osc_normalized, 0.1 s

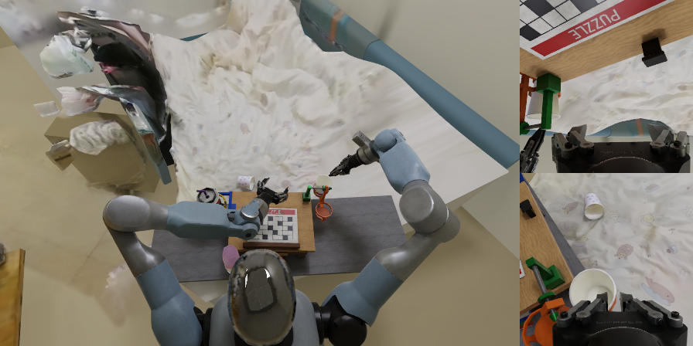R 575 -322 266, 17 48 -86, 82 -55 -15, 17. L 520 -90 302, 77 -44 -45, 53 84 8, 82. Camera -92 0 1296, 56 -2 -83, -5 -100 -2

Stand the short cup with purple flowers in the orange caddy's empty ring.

[0.040, 0.033, 0.039, -0.049, 0.000, -0.006, 0.59, -0.079, 0.093, 0.019, 0.017, 0.093, 0.030, -0.60]
